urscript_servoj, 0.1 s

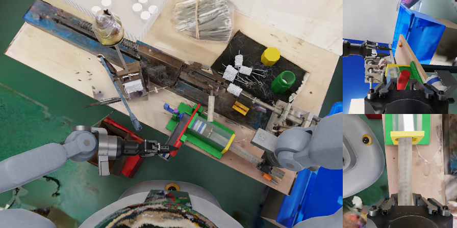R joints -122 -52 32 125 86 -19 12, 235 -296 76, -1 -1 -100, 89 -46 0, 30. L joints 41 -32 43 -99 65 -28 -21, 255 -5 97, 8 -95 -29, -11 29 -95, 26. Camera 116 -6 1044, 27 2 -96, 7 -100 0
servoj([-2.1333, -0.9049, 0.5536, 2.1841, 1.5060, -0.3275, 0.2098]) # right
rq_move(182) # right
servoj([0.7133, -0.5605, 0.7500, -1.7298, 1.1274, -0.4899, -0.3729]) # left
rq_move(192) # left

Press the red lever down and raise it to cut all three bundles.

rq_move(219) # right
servoj([0.6887, -0.5313, 0.7251, -1.8068, 0.9025, -0.5395, -0.2347]) # left
rq_move(194) # left
